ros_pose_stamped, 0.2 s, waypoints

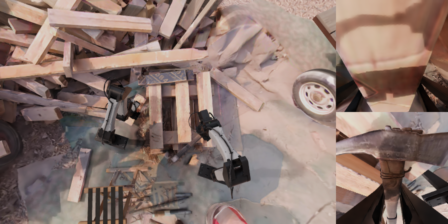R 211 -196 61, -7 -2 -100, -50 -87 5, 31. L 256 333 -208, 39 -5 -92, -26 -96 -5, 90. Camera 50 -18 1168, 20 6 -98, 31 -95 0
right_pose: {position: {x: 0.2112, y: -0.1956, z: 0.0608}, orientation: {x: 0.965, y: -0.258, z: -0.031, w: 0.020}}
right_gripper: {position: 0.0315}
left_pose: {position: {x: 0.2557, y: 0.3333, z: -0.2084}, orientation: {x: 0.971, y: -0.133, z: 0.199, w: 0.000}}
left_gripper: {position: 0.0902}

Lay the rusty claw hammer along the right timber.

right_pose: {position: {x: 0.2325, y: -0.1918, z: 0.1154}, orientation: {x: 0.984, y: -0.176, z: -0.004, w: 0.001}}
right_gripper: {position: 0.0000}
left_pose: {position: {x: 0.2392, y: 0.3349, z: -0.1343}, orientation: {x: 0.971, y: -0.107, z: 0.214, w: -0.014}}
left_gripper: {position: 0.0487}
